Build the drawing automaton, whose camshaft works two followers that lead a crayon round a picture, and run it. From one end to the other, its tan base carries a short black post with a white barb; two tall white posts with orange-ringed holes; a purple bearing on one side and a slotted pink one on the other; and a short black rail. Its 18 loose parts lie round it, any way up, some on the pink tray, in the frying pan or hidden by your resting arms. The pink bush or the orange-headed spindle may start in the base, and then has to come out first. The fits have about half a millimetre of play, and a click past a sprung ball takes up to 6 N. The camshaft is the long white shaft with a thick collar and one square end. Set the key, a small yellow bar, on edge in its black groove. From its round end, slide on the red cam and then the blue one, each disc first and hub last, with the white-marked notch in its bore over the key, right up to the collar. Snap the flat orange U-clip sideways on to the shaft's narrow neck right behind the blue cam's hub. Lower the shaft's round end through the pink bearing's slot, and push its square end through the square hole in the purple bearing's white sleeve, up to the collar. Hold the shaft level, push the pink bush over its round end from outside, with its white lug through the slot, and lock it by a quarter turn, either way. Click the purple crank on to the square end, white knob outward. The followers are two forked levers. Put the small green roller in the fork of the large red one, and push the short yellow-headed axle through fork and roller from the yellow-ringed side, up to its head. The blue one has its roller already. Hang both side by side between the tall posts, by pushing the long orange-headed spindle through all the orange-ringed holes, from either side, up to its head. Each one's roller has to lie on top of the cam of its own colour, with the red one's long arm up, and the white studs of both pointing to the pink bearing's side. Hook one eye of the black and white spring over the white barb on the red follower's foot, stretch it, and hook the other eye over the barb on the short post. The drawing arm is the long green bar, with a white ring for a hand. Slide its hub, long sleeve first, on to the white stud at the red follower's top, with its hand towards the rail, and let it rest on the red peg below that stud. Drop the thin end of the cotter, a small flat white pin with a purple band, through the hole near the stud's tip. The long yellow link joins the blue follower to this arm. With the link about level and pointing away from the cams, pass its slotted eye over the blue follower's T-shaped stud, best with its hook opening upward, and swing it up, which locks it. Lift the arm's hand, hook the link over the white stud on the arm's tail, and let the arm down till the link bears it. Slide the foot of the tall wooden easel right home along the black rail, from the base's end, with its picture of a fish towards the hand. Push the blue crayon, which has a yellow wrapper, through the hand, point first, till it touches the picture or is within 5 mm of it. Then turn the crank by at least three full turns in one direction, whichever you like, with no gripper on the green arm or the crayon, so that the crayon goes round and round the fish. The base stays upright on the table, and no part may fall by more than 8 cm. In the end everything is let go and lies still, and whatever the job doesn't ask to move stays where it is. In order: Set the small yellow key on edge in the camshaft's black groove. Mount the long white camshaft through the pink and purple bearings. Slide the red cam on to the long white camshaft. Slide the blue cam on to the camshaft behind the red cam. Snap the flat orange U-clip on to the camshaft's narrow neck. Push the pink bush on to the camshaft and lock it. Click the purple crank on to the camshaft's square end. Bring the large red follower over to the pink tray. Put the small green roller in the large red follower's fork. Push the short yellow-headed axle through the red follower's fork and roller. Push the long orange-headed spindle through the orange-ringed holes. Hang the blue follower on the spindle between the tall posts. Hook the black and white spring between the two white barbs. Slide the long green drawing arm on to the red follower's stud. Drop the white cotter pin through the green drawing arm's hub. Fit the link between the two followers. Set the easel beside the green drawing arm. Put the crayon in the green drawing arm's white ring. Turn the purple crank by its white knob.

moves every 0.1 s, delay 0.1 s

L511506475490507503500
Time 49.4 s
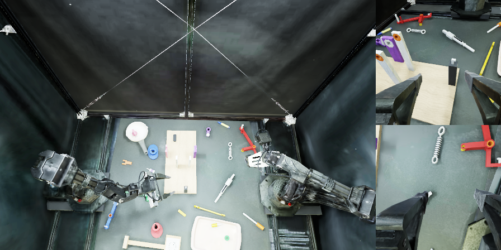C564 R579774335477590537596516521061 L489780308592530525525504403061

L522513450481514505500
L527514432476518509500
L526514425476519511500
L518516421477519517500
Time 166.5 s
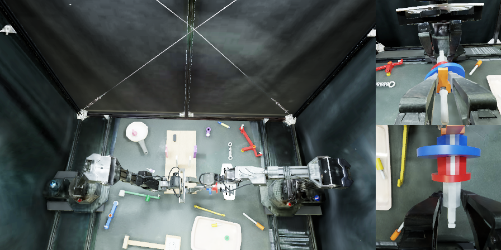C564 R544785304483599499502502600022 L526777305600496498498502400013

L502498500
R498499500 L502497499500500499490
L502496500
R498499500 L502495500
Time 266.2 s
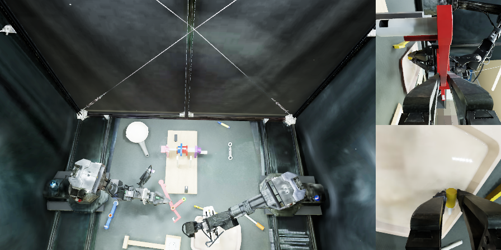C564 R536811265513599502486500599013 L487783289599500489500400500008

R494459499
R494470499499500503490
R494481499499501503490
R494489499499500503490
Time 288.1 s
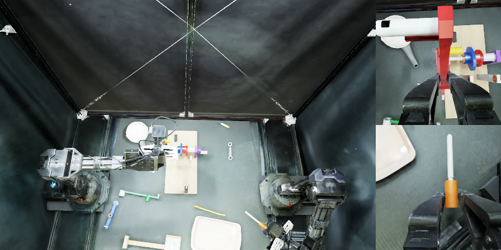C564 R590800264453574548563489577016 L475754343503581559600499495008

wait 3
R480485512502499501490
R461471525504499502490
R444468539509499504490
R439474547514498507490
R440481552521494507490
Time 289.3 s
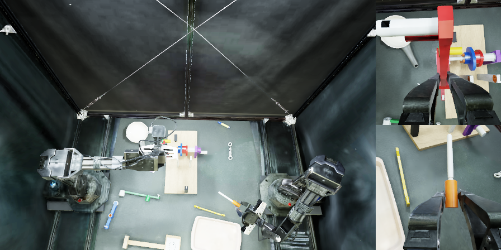C564 R556784289439549562552465578016 L475754343503581559600499495008

R460483569538490492490
R469485573541490486490
R475487574542489482490
R484495568540490478490
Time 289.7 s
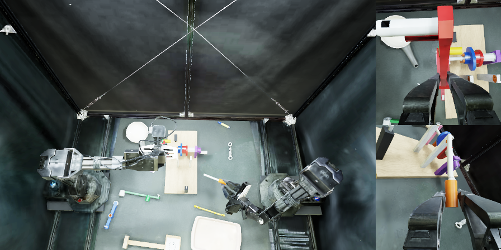C564 R542778313434525571536427559016 L475754343503581559600499495008

R490502561537491475490
R492508546529492477490
R492512536522494481490
R492514522513496487490
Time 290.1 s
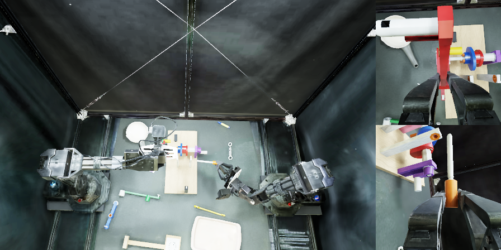C564 R537777333431512572509404525016 L475754343503581559600499495008

R493514513508498491490
R496509506503499496490
R499505504
R502503505
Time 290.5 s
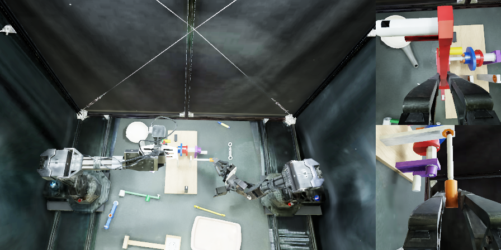C564 R535780336429512570498401516016 L475754343503581559600499495008

R502502504
R502503504
R502503504
R502502504
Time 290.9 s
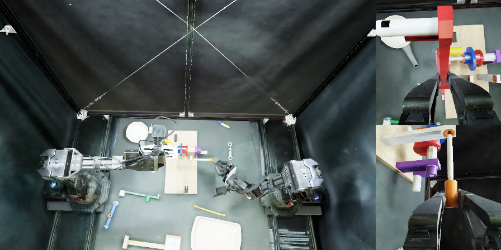C564 R535781337429513570498401516016 L475754343503581559600499495008

R502500503
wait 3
R497501500
R493501500
R492501500
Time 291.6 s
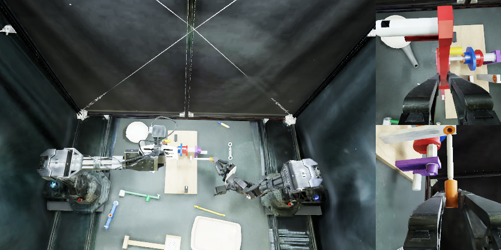C564 R535781337430512571499401516016 L475754343503581559600499495008

R492501500
R493502500
R493501500
R495501500
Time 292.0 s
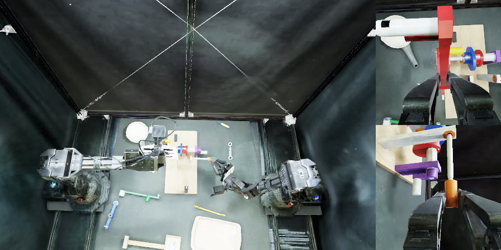C564 R532781338430512571499401517016 L475754343503581559600499495008

R497500500
hold
R498500500
hold
hold
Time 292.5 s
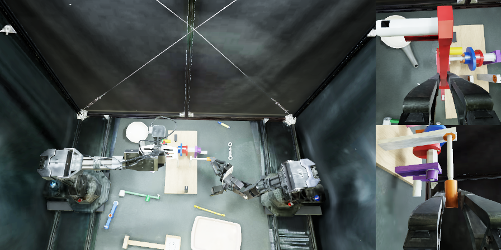C564 R532781338430512571499401517016 L475754343503581559600499495008

hold
hold
L518494500
L536486499
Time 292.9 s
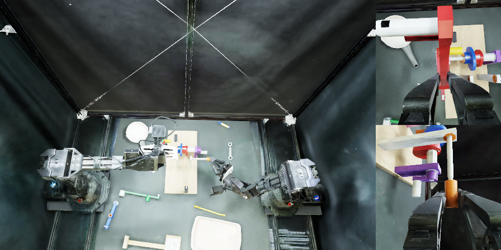C564 R531781338430512571499401516016 L475754343503581559600499496008

L547491499
L550498498
L547512497
L543522496
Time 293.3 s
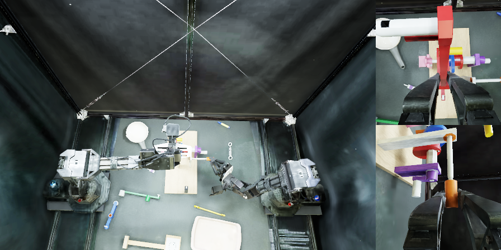C564 R531781338430512571499401516016 L490752344503580559600499497008

L533527496
L525528495501502499493
L515524496
L509520497
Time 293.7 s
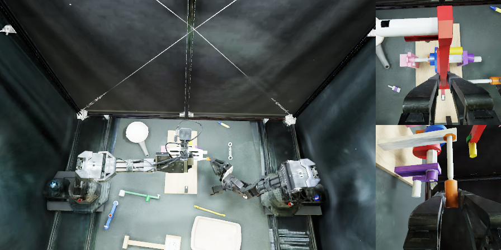C564 R531781338430512571499401516016 L500761343503580559600499496008

L503516498
L502513499
L501508499
L500505498
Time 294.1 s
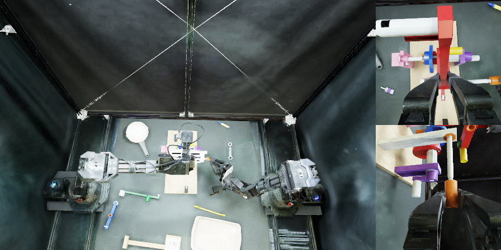C564 R531781338430512571499401516016 L502765343504580560600498495008

L499503498
L499503498
L500503498
L499502498
L500502497
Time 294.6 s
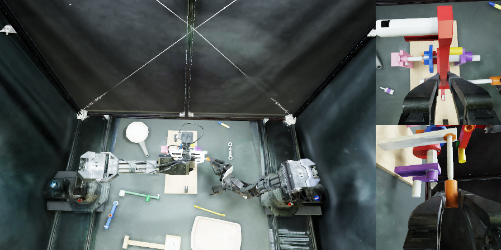C564 R531781338430512571499401516016 L502766343504580560600499495008

hold
hold
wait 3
L500505501
L501511502500499501493
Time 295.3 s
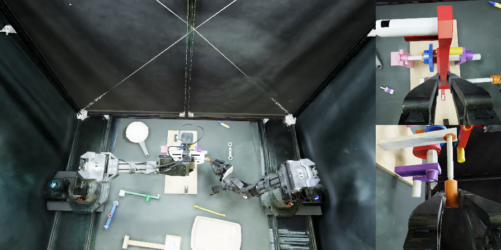C564 R531781338430513571499401516016 L502767342504580560600499495008

L502513502
L502515502
L501514502
L501511502
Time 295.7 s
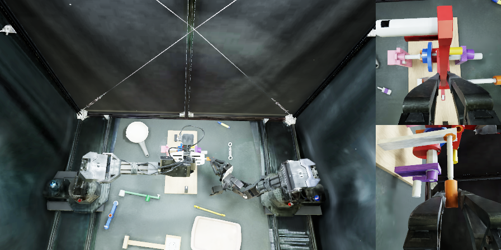C564 R531781338430513571499401516016 L503771342503580560600499495008

L500508501
L500506502
L499504502
L500503502
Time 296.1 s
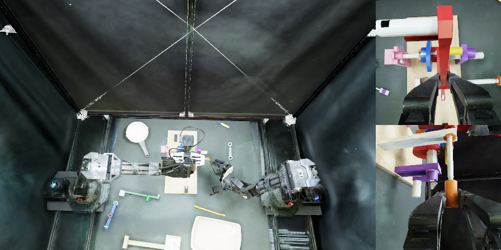C564 R531781338430513571499401516016 L503773342503580560600499495008

L499503502
L499502502
L500501502
hold
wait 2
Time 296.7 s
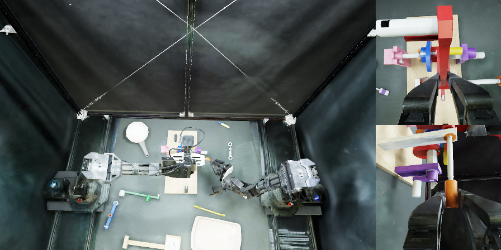C564 R531781338430513571499401516016 L503774342503580560600500495008

hold
L501499500
L504499499
L504498499
L505497499
L504497499
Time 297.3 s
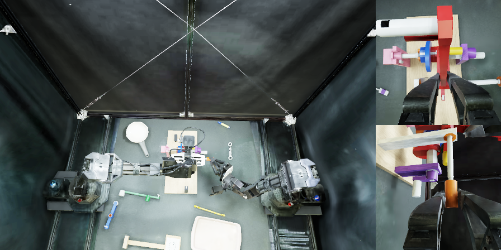C564 R531781338430513571499401516016 L503774342502580560600500496008

L503498499
L502498499
L502497499
L502497499
L502497499
L502498499
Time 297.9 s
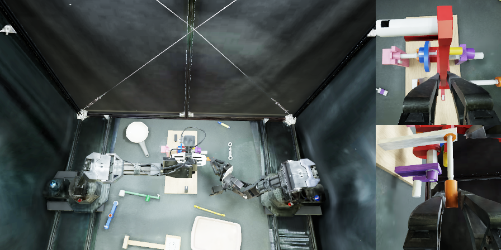C564 R531781338430513571499401516016 L504774342502580560600500496008

L501499499
L501499499
L501499499
hold
L501499499
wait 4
L501499499
hold
hold
L501499499
hold
hold
R499499498
R499499497
R496499497
R494499498
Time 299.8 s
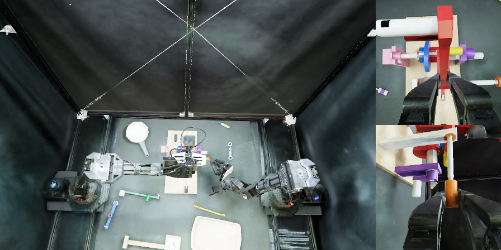C564 R531781338431513571499401516016 L504774342502580560600500496008

R492499498
R491500498
R492499498
R493499498
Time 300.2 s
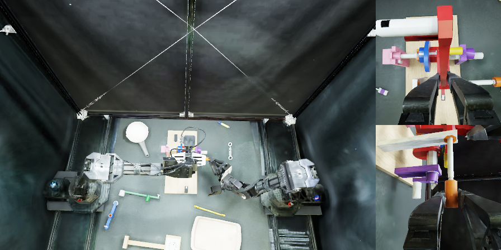C564 R530781338431513571499401516016 L504774342502580560600500496008

R493499498
R494499497
R494498497
R494498497
R494498497
R494498497
R494498497
R494498497
R494498496
R494498496
R494498496
R494498497
R494499497
R494498497
R495498496
R495498496
R494498496 L501499500
R494498496 L501499500
R494498496 L500498500
R495498496 L500498500
R494498496
R495498496 L500498500
R495499496
R495498496 L500498500
R495498496
R495498496
R495498496 L500498500
R495497496
R495498496
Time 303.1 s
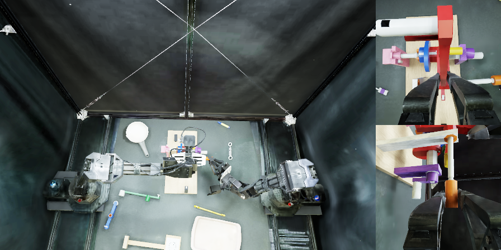C564 R530781338432513572499401516016 L504774342502580560600500496008

R496499497
R496498496
hold
R502500500
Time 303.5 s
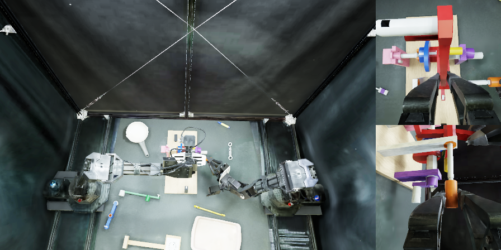C564 R528781337430513571498401516015 L504774342502580560600500496008

R502500501
R502501500
R502500500
R502500501
R502500501
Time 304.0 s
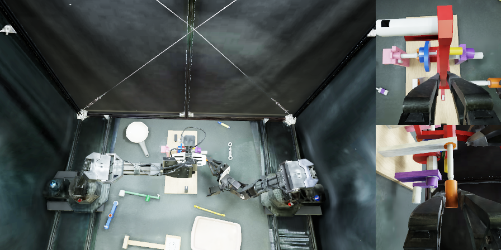C564 R528781337430513570498401516015 L504774342502580560600500496008

R502501501
R502500502
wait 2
R502500501
R500500502
R499500502
R496501502
R492500501
R489501502
R486500502
R489500502
R493500501
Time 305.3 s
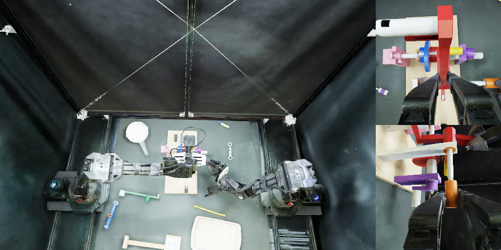C564 R526781337430512571499401516015 L504773342502580560600500496008

R494500501
R495500502
R496501501
R496501501
R496501501
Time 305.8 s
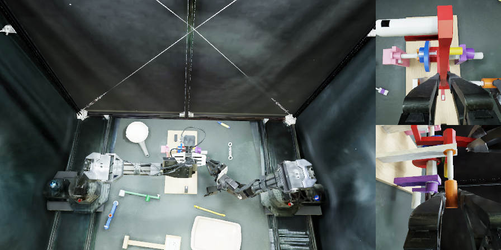C564 R525781337430512571499401516015 L504773342502580560600500496008

R498501501
hold
hold
hold
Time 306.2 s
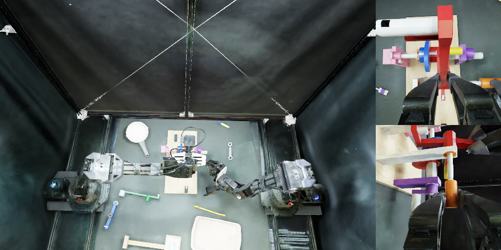C564 R524781337430512571499401516015 L504773342502580560600500496008

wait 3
L500500500500500500516
L500500501500500500516
L499494496500500500512
L496489492
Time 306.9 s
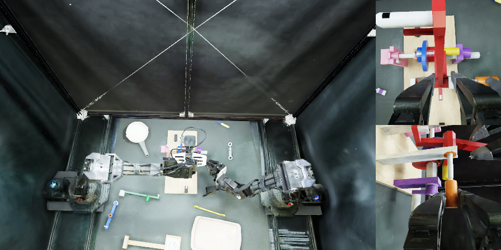C564 R524781337430512571499401516015 L505772342504580560600499495021

L494484482499502503500
L493483475498506505500
R501501501 L490491460497516511507
R501500502 L488499450496524515507
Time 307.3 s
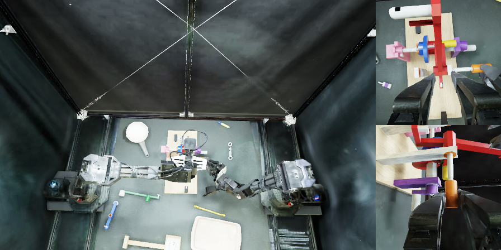C564 R524781337430512571499401516015 L504766335506580559599501489023

R503501502 L481509439496534519505
R504501501 L474517435496539522500
R505500501 L468522435497542523500
R506501500 L463523438497542523500
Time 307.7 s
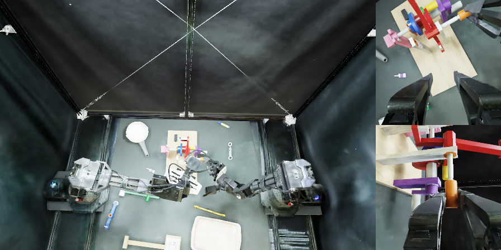C564 R524781337430512570498401516015 L499766313513585552583519448029

R506500501 L458524442498543523500
R505500500 L455525445499543522500
R505500501 L451526450500543522500
R505500501 L448526453500544522500
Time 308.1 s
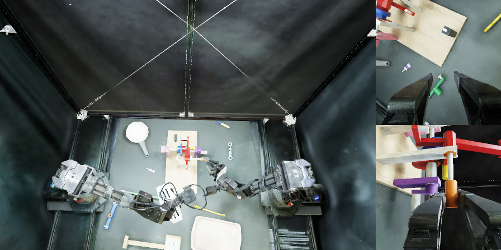C564 R524781337430512570498401516015 L487771292518589541536533413029

R505500501 L444528459500543521500
R504499501 L441528462501544521500
R502500500 L438529467502544520500
L436530471502544520500
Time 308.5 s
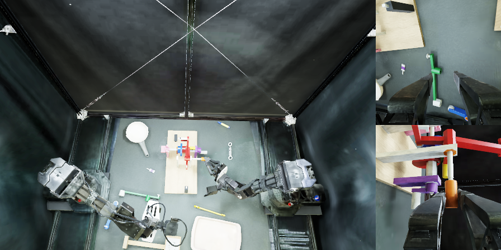C564 R525781337430512570498401516015 L469777275519593531475535410029

L434531478502544519500
L433532483503544519500
L432532490503544518500
L431533494503544518500
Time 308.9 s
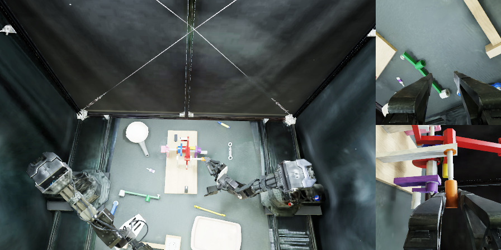C564 R525781337430512570499401516015 L448784265516596522424526441029

L431533500504544517500
L431534506504544517500
L432535513505544516500
L433535518505545516500
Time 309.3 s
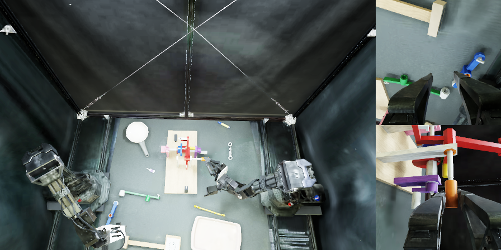C564 R525781337430512570499401516015 L426792263512598516401512495029

L455527517505527512500
L476518513504510508500
L491512511504500505500
L493511511505499504500
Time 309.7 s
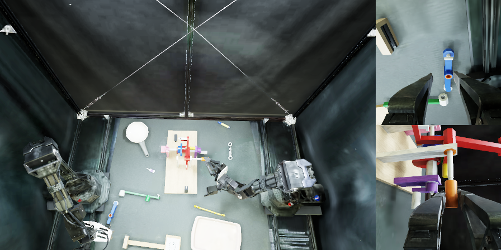C564 R525781337430512570499401516015 L414797265508599513404504528029

L494511511505498504500
L494511511505498504500
L496508509504498503500
L497506506503498502500
